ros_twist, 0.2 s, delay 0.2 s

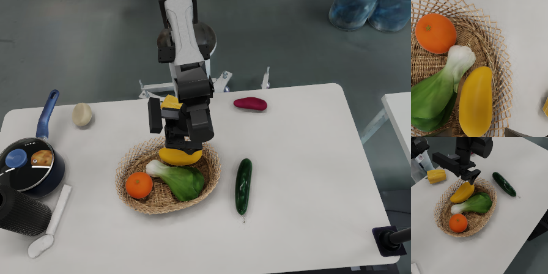R 432 18 104, 8 -42 -91, -99 -11 -4, 73. Camera 826 75 879, -46 -1 -89, 5 100 -4

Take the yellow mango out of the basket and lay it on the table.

twist: {linear: {x: 0.026, y: -0.022, z: -0.040}, angular: {x: 0.01, y: 0.04, z: 0.01}}
gripper: {position: 0.073}
